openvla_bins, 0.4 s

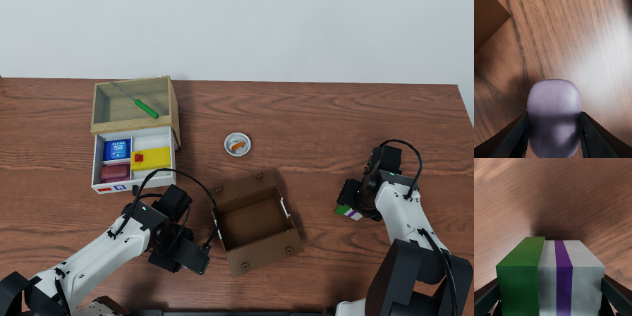R 317 121 846, 7 26 96, 89 42 -18, 64. L -136 249 794, 21 56 80, -39 80 -46, 44. Camera 879, -1 -46 -89

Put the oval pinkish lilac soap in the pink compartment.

125 120 128 133 141 94 64 97 110 107 129 119 111 0
